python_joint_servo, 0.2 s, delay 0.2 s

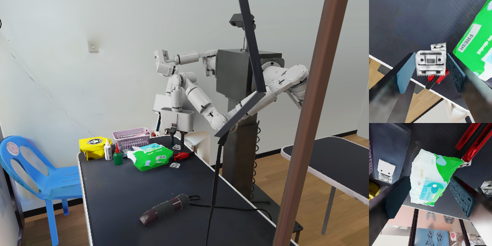R joints -9 86 13 -87 64 86 -136, 434 -72 155, 31 21 -92, -58 81 -1, 57. L joints -134 -116 145 -79 -27 121 -114, 399 76 123, 0 0 -100, 68 -73 0, 45. Camera 749 1150 653, -32 -88 -34, -94 34 0
right.servo_j([-0.157, 1.497, 0.218, -1.517, 1.122, 1.495, -2.370])
right.gripper.move(0.057)
left.servo_j([-2.333, -2.020, 2.533, -1.384, -0.473, 2.119, -1.982])
left.gripper.move(0.045)

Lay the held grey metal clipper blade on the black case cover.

right.servo_j([-0.164, 1.628, 0.231, -1.509, 1.142, 1.479, -2.492])
right.gripper.move(0.056)
left.servo_j([-2.482, -2.017, 2.597, -1.222, -0.631, 1.990, -2.145])
left.gripper.move(0.034)
